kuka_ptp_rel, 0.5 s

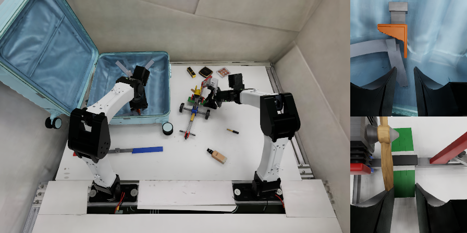R joints 8 120 75 -6 -50 -44, 451 -125 34, 28 82 -51, 94 -33 0, 32. L joints -18 104 82 -49 -15 -26, 376 220 96, 39 16 -91, 22 -97 -8, 28. Camera -115 39 850, 51 0 -86, -1 -100 -1

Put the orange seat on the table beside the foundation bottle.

R: GRIP(21.4)
L: PTP_REL {A1 0.48, A2 2.37, A3 -1.81, A4 3.88, A5 -0.28, A6 0.82}
L: GRIP(27.0)
